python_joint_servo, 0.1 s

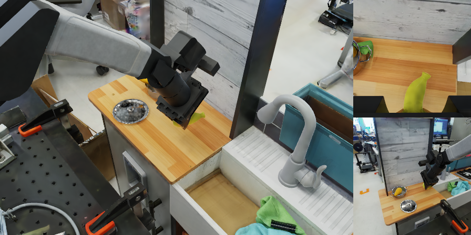R joints 4 157 118 -20 -5 -3, 579 50 57, 51 12 -85, 16 -99 -5, 27. Camera 238 -378 626, 43 56 -71, 79 -61 0
arm.servo_j([0.064, 2.739, 2.065, -0.349, -0.093, -0.057])
arm.gripper.move(0.027)

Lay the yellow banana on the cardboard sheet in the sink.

arm.servo_j([-0.012, 2.659, 1.974, -0.295, -0.153, -0.119])
arm.gripper.move(0.021)
